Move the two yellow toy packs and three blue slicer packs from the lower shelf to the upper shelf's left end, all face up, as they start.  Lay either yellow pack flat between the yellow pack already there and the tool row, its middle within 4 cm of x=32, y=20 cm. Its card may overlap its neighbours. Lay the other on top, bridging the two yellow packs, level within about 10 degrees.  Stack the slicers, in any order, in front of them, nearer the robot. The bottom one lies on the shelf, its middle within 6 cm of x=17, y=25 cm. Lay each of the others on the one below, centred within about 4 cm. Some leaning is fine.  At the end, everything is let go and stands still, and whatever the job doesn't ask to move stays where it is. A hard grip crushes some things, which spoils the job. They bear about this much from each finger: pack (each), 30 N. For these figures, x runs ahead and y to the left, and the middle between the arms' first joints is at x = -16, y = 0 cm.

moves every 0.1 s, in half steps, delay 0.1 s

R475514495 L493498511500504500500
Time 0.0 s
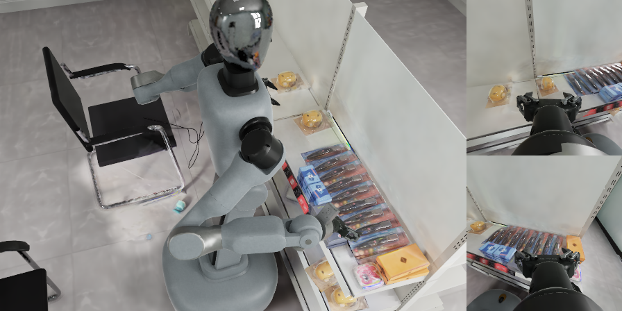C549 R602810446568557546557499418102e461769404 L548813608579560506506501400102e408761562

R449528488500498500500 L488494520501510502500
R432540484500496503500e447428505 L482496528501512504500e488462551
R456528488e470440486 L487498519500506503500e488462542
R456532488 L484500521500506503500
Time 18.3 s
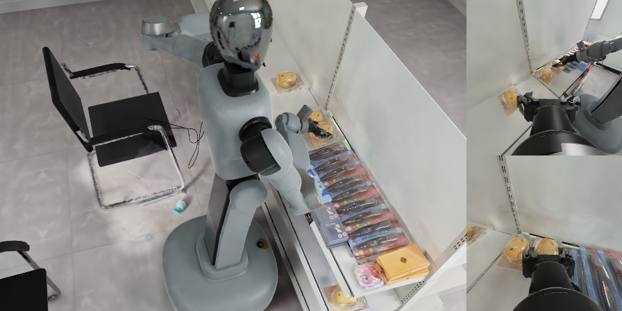C549 R601839586567558546556500417073e558799460 L528804639566567467455500411102e415729605

R502514499
R500514500
R500514500e511494501
R500510500e513494503
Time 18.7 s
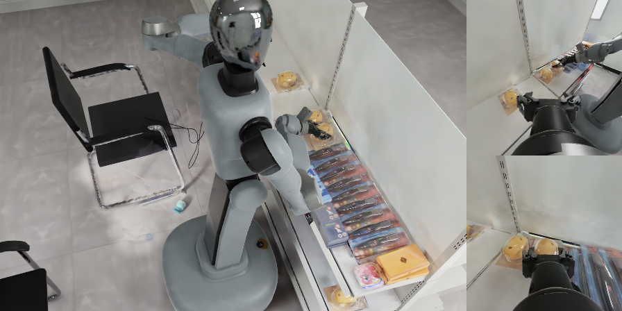C549 R601842586567558546556500417073e558799460 L528804639566567467455500411102e415729605

R504502499
R506500498
R503502497
R503502497
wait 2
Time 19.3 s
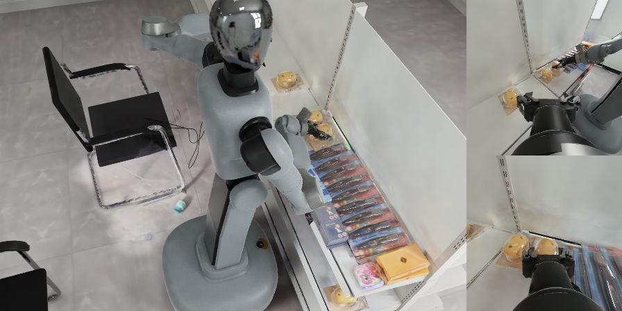C549 R601843586568558546557499418073e559798461 L528804639566567467455500411102e415729605

hold
R502504499
R502510499
R500512500
R498512501
R498512501
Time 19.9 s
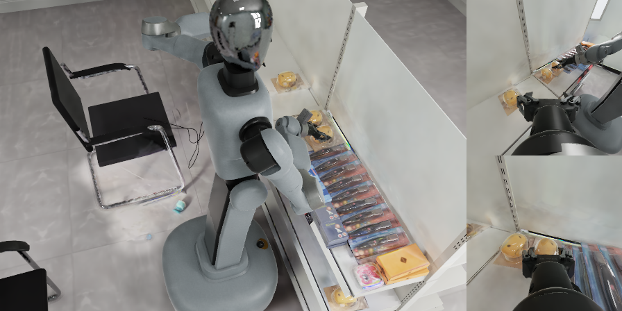C549 R602844585568558546556499417073e559798461 L528804639566567467455500411102e415729605

R497510503
R496510501
R494512502e508494504
R494514502e511494504
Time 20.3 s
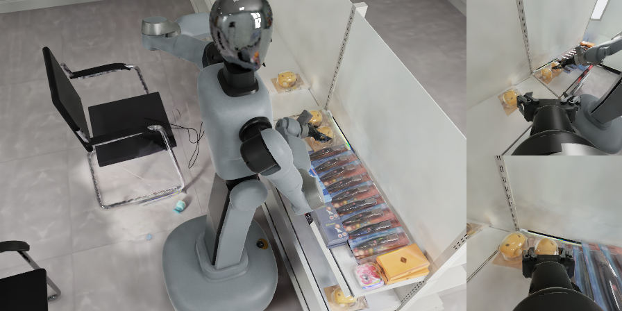C549 R602846586568557546556500417073e559798461 L528804639566567467455500411102e415729605

R500500500500500500500
R500500500
hold
hold
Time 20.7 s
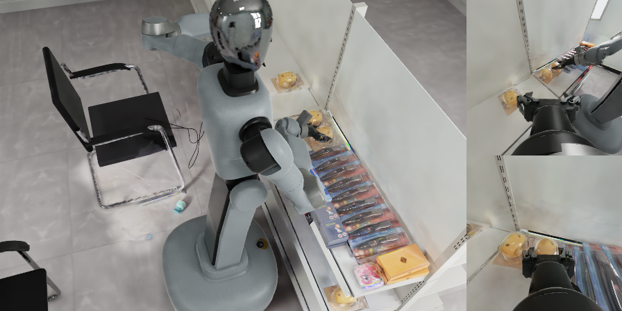C549 R602846586568557546556500417073e561797461 L528804639566567467455500411102e415729605

R500502500500500500517
R500502500500500500517
R498502501500500500513
hold
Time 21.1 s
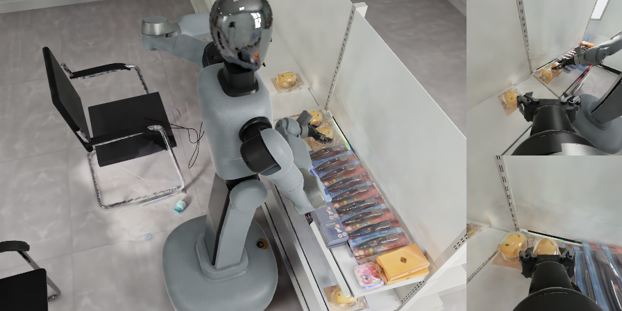C549 R602846586568557546556500417087e561797461 L528804639566567467455500411102e415729605

hold
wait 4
R471468480
R441438461
R435428445503494500500
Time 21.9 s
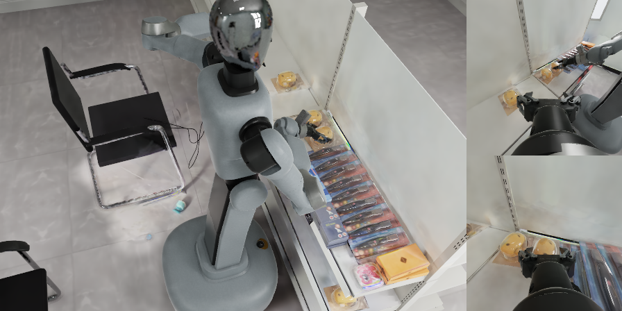C549 R599842583569557545555499417089e560798458 L528804639566567467455500411102e415729605

R445434431504490499500
R476456421503490497500e487506404
R492472428503488497500e487500401
R505484425504490499500
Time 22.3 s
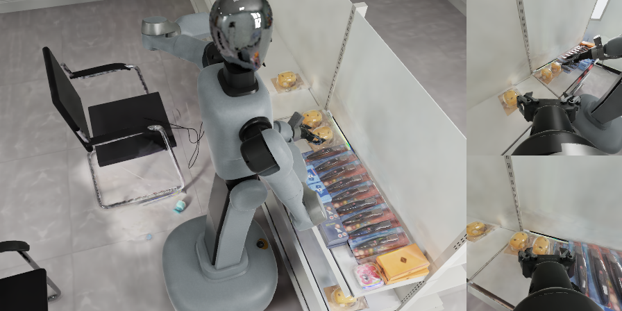C549 R591831570566555551561500421089e559799443 L528804639566567467455500411102e415729605

R507486452503494497500
R507488452502494499500
R505484444503490497500
R512484424503490495500
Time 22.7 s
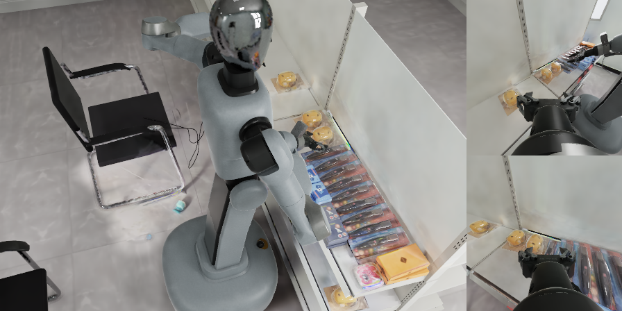C549 R591829558564553556565501424089e560795428 L528804639566567467455500411102e415729605

R507488452502494496500e496476436
R507488452500494497500e491474437
R505486441503490497500
R514486423502490496500
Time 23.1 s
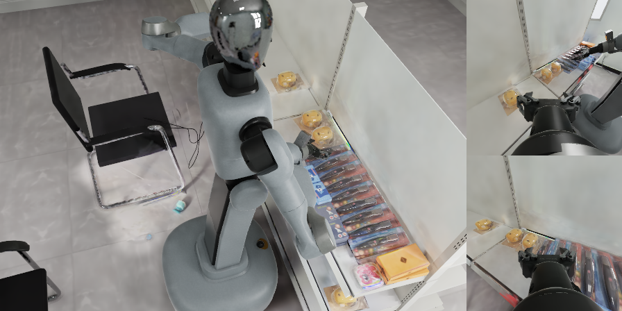C549 R593827548561551561570501429089e560789413 L528804639566567467455500411102e415729605

R509490451
R507488452502498496500
R502486441505496496500
R501492423e469444419
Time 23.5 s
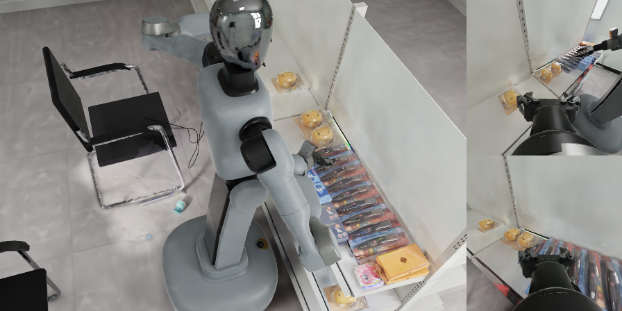C549 R594825536560548564573500432089e560779398 L528804639566567467455500411102e415729605

R500496450e475468451
R499494452502502499500
R496490439503504495500
R493496423502504496500
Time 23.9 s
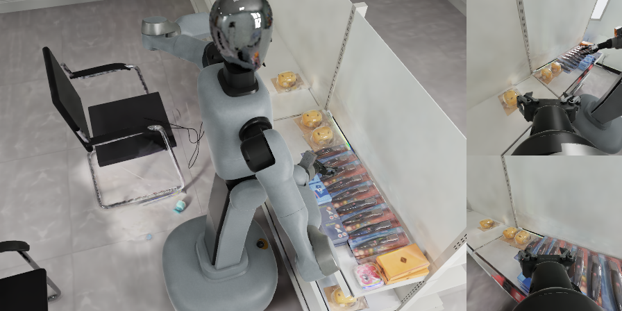C549 R594823524561546565573500432089e556771387 L528804639566567467455500411102e415729605

R489500452
R490500451499506498500
R487496441500512497500
R481502427500514500500e462464464
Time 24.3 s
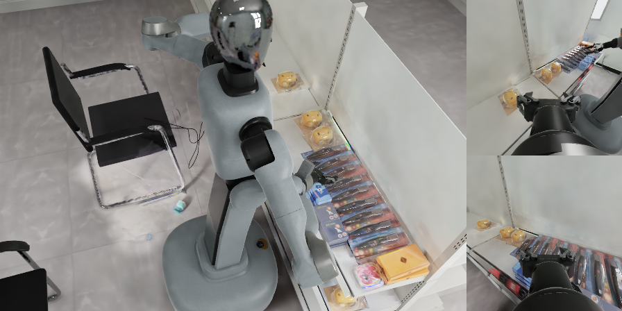C549 R593822513564544563570499429089e551762379 L528804639566567467455500411102e415729605

R486502455500508500500e472476476
R486502452500512497500
R483496439502518496500
R469508429500520500500
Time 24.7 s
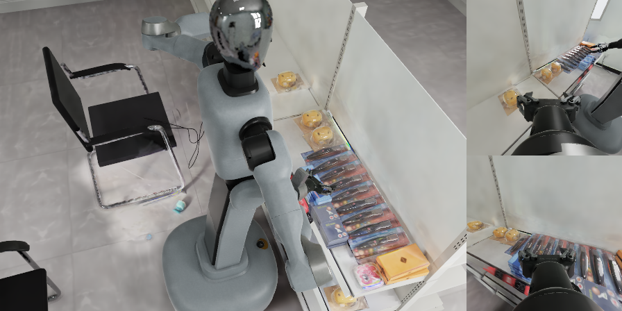C549 R591822501571541557563498422089e546758374 L528804639566567467455500411102e415729605

R481504456500512500500
R480506457501512502500
R481498440502520499500
R469506429500522500500
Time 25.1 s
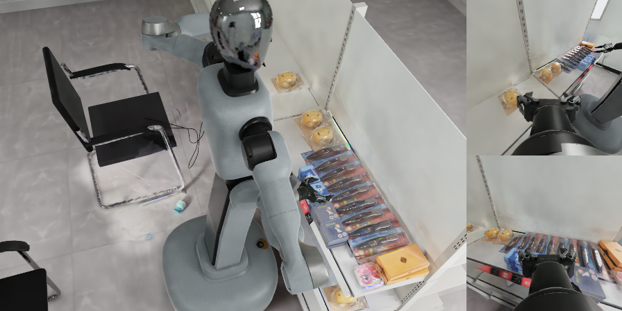C549 R587822490578540548553499415089e543755372 L528804639566567467455500411102e415729605

R478504458500512500500
R478508455498512501500e474496491
R481502437500520497500e468496490
R475506427500524497500
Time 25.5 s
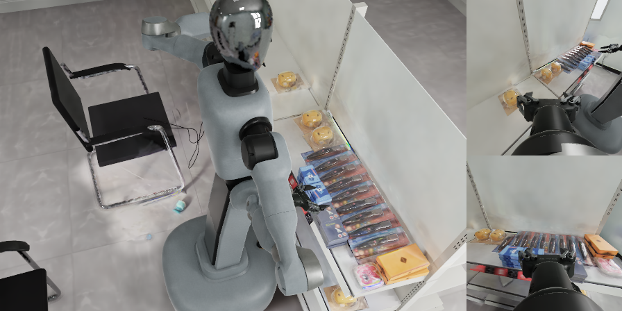C549 R582822479584539539543499410089e539754370 L528804639566567467455500411102e415729605

R483506454500514500500
R481510459498512501500
R480506439499518498500
R472512429500522500500e458492491
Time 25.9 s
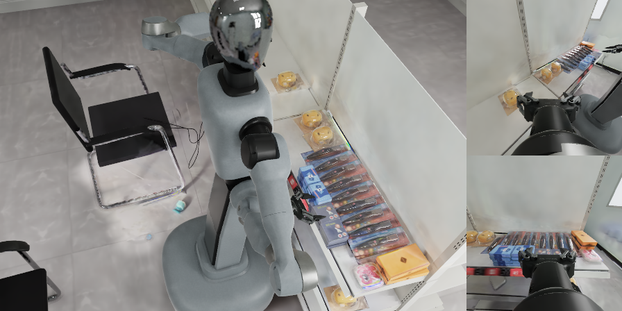C549 R579823468589537528530499405089e535753369 L528804639566567467455500411102e415729605

R481510456500512500500e458494491
R487516453500512500500
R488522442500516500500
R483530433500516503500
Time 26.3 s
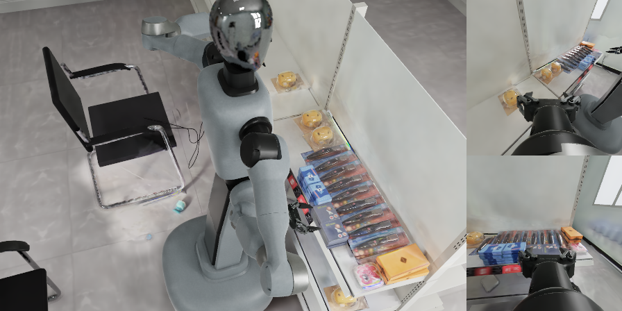C549 R575825457591537518520500402089e529752368 L528804639566567467455500411102e415729605

R489518459498510501500e465490493
R494526461497506503500e460488492
R495538450498510504500
R493548438498510504500
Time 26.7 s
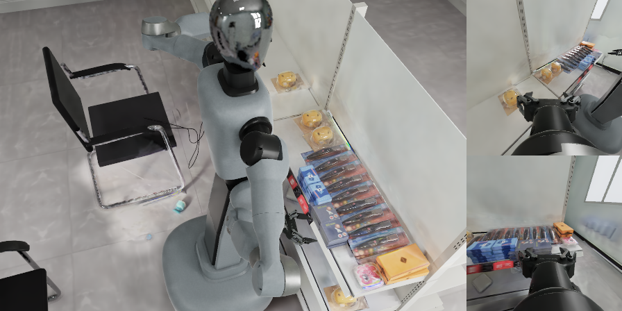C549 R573831448591539511512500401089e523750367 L528804639566567467455500411102e415729605

R496530464500506503500
R500538469497502505500e472492498
R503552466498502507500e466492497
R501560452498504507500
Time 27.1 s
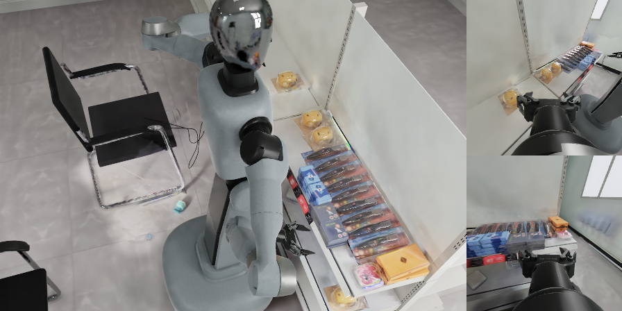C549 R572840440590543508509500400089e521749366 L528804639566567467455500411102e415729605

R502538472
R506538476497500505500
R509554474498498507500e480502501
R510564468498498507500e474504501
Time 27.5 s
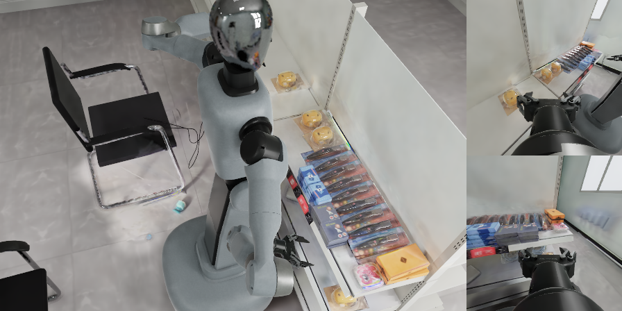C549 R572850434588547507508500400089e519750366 L528804639566567467455500411102e415729605

R504540471
R506540476498500504500
R507556474499498508500
R511564467498498510500e480510504
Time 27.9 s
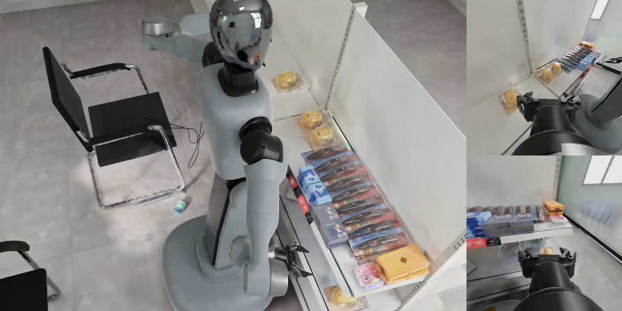C549 R572860429585552508509500400089e516751367 L528804639566567467455500411102e415729605

R508540478e470506504
R508540475498500504500
R509558477500498506500
R517566470498496504500e472526513
